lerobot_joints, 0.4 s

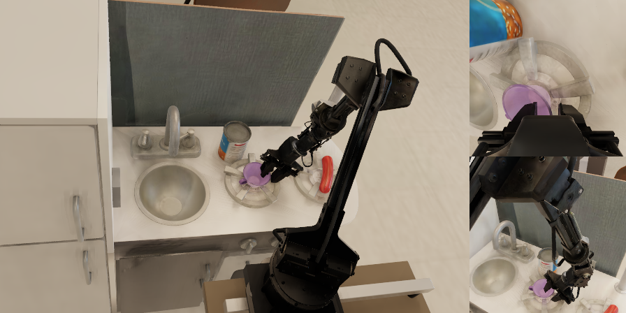R joints -24 45 18 34 45 -40, 294 -65 49, -2 42 -91, -22 -89 -41, 26. Camera -196 252 768, 58 -26 -77, -17 -97 20
{"j1.pos": -24.1, "j2.pos": 44.9, "j3.pos": 18.3, "j4.pos": 34.5, "j5.pos": 44.9, "j6.pos": -40.3, "grip.pos": 47}

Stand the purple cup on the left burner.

{"j1.pos": -25.4, "j2.pos": 39.8, "j3.pos": 19.0, "j4.pos": 30.0, "j5.pos": 48.3, "j6.pos": -37.1, "grip.pos": 46}
